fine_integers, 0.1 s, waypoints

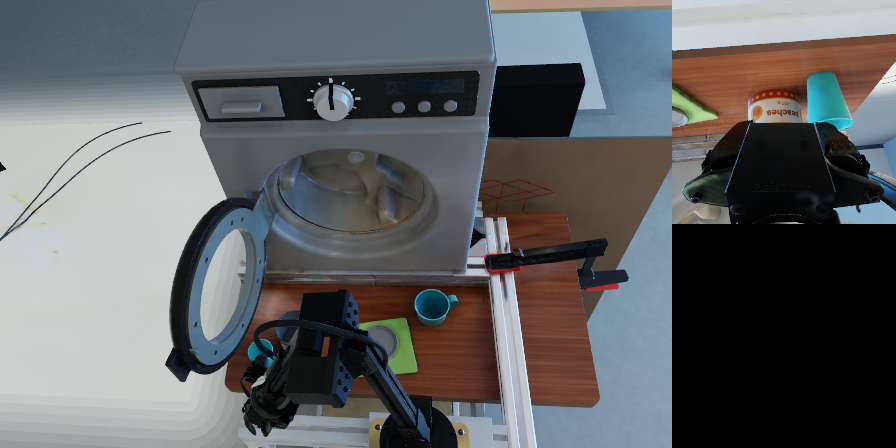R 124 213 70, 68 7 -73, 0 100 9, 49. Camera -202 -3 918, 57 15 -81, 9 -99 -12
12448,21277,6989,396,23867,1068,4863

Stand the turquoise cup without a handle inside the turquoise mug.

11304,24646,7483,-3093,22566,1374,4980
